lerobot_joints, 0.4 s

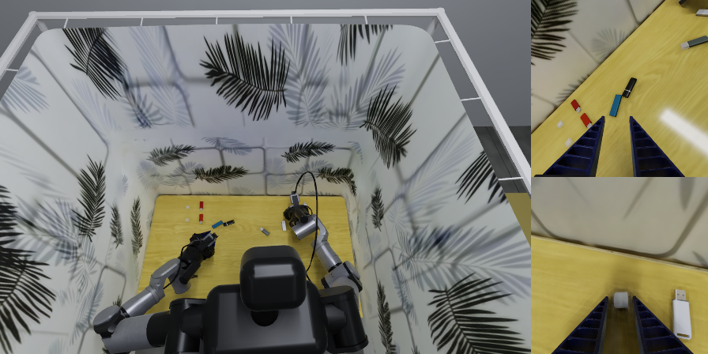R joints -34 -21 24 -68 -15 39 -70, 560 -184 11, 72 12 -68, 17 -99 0, 32. L joints -3 67 -35 -120 -4 21 61, 401 212 119, 75 -41 -52, -64 -65 -42, 33. Camera -82 0 1422, 51 -4 -86, -7 -100 0
{"right_j1.pos": -33.5, "right_j2.pos": -21.4, "right_j3.pos": 23.5, "right_j4.pos": -68.0, "right_j5.pos": -15.0, "right_j6.pos": 39.2, "right_j7.pos": -70.0, "right_grip.pos": 31, "left_j1.pos": -2.6, "left_j2.pos": 66.8, "left_j3.pos": -35.0, "left_j4.pos": -119.6, "left_j5.pos": -4.3, "left_j6.pos": 20.8, "left_j7.pos": 61.4, "left_grip.pos": 32}

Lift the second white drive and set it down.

{"right_j1.pos": -33.2, "right_j2.pos": -22.0, "right_j3.pos": 23.3, "right_j4.pos": -70.3, "right_j5.pos": -15.2, "right_j6.pos": 41.1, "right_j7.pos": -69.8, "right_grip.pos": 33, "left_j1.pos": -2.6, "left_j2.pos": 66.8, "left_j3.pos": -35.0, "left_j4.pos": -119.6, "left_j5.pos": -4.3, "left_j6.pos": 20.8, "left_j7.pos": 61.4, "left_grip.pos": 33}
